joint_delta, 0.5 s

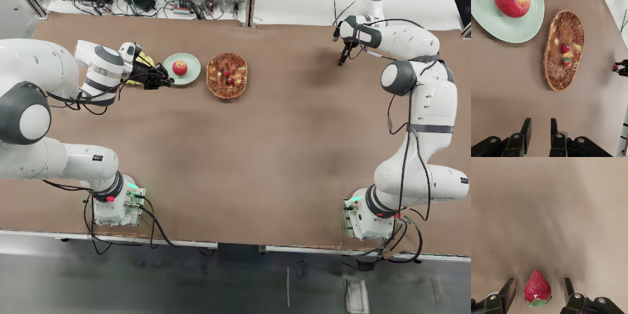R joints -5 62 12 -60 -12 119 -59, 768 -494 10, -3 -1 -100, 92 -40 -2, 57. L joints -1 -18 -12 -156 -78 138 27, 416 327 210, 23 -67 -70, 28 -65 71, 23. Camera -263 25 1120, 37 1 -93, 6 -100 1

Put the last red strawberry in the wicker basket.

R497495502488500521500443 L500500500500500500500501
